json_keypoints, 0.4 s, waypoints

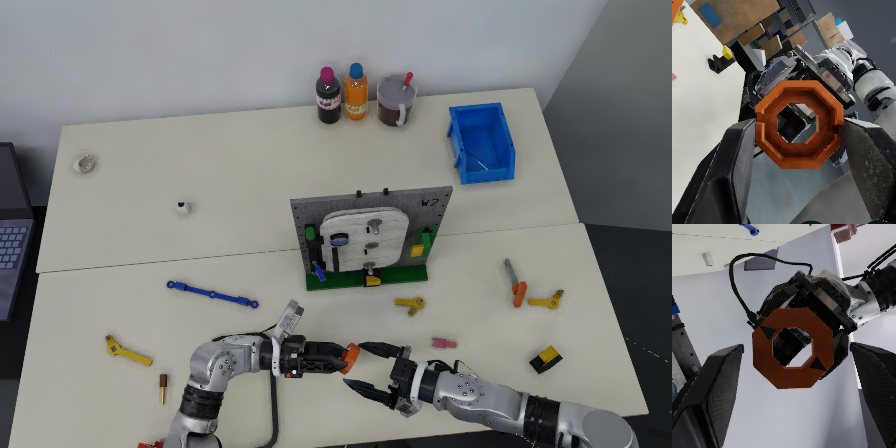R 234 -8 180, 40 89 -22, -85 45 26, 61. L 246 17 180, -14 -99 2, -54 9 84, 47. Camera 79 22 1017, 44 -2 -90, -8 -100 -2
{"right": {"points": [185.8, -114.8, 207.1, 269.0, -26.9, 169.5, 199.8, 10.1, 191.0]}, "left": {"points": [262.5, 136.3, 177.0, 228.0, 20.6, 207.7, 264.1, 14.4, 151.7]}}

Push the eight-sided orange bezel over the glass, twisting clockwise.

{"right": {"points": [191.2, -108.1, 208.0, 275.3, -20.8, 171.0, 205.8, 16.8, 191.7]}, "left": {"points": [262.6, 136.3, 177.2, 231.6, 19.9, 202.1, 260.6, 15.0, 157.2]}}
